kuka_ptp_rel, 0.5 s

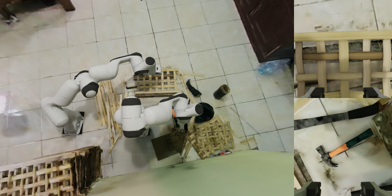R joints -52 -23 -36 -158 -7 124 70, 38 -624 210, 10 26 -96, -97 25 -3, 46. L joints -48 59 -24 -59 24 115 -27, 376 -383 160, 4 -2 -100, 2 -100 2, 45. Camera -204 -366 1538, 26 0 -97, 2 -100 0

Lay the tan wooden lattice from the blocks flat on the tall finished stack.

R: PTP_REL {A1 0.11, A2 0.04, A3 0.06, A4 0.02, A5 -0.34, A6 -0.04, A7 0.51}
R: GRIP(47.0)
L: PTP_REL {A1 -0.22, A2 0.62, A3 -0.14, A4 1.22, A5 0.23, A6 -1.05, A7 0.06}
L: GRIP(45.1)
